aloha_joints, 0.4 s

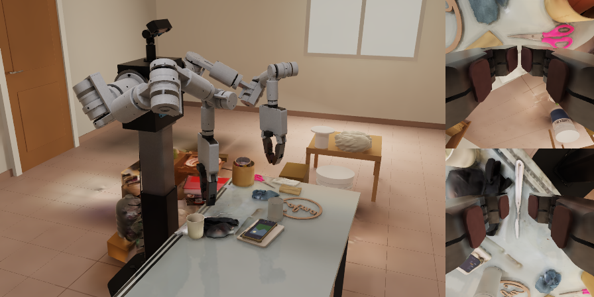R joints -150 -73 -34 105 -65 62 -147, 342 -204 80, -1 0 -100, -61 79 1, 41. L joints -153 -82 145 -77 129 -109 -109, 522 217 117, 7 0 -100, -80 60 -5, 20. Camera 939 -1681 895, -32 88 -34, 94 34 0
[-2.663, -1.431, 2.532, -1.352, 2.249, -1.896, -1.895, 0.20, -2.615, -1.273, -0.596, 1.832, -1.132, 1.083, -2.573, 0.41]

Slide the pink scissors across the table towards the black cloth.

[-2.606, -1.481, 2.541, -1.376, 2.371, -1.923, -1.877, 0.19, -2.615, -1.273, -0.596, 1.832, -1.132, 1.083, -2.573, 0.40]
